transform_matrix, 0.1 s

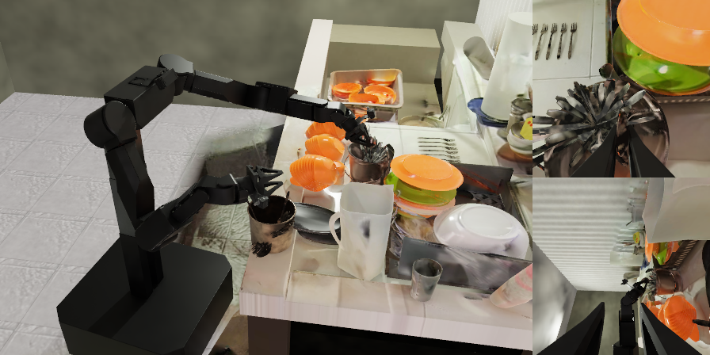R 548 -163 296, 73 68 1, 1 1 -100, 36. L 724 354 164, 73 9 -68, 13 -99 1, 11. Camera 965 -1397 1189, -29 77 -56, 94 35 0
right matrix: 0.678 0.007 0.735 0.548 -0.735 0.006 0.678 -0.163 0.001 -1.000 0.009 0.296; gripper: 0.036
left matrix: 0.673 0.131 0.728 0.724 0.095 -0.991 0.090 0.354 0.734 0.008 -0.680 0.164; gripper: 0.011

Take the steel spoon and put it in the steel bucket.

right matrix: 0.679 0.007 0.734 0.548 -0.734 0.006 0.679 -0.163 0.000 -1.000 0.010 0.296
left matrix: 0.690 0.147 0.708 0.728 0.106 -0.989 0.101 0.361 0.716 0.005 -0.699 0.136; gripper: 0.000
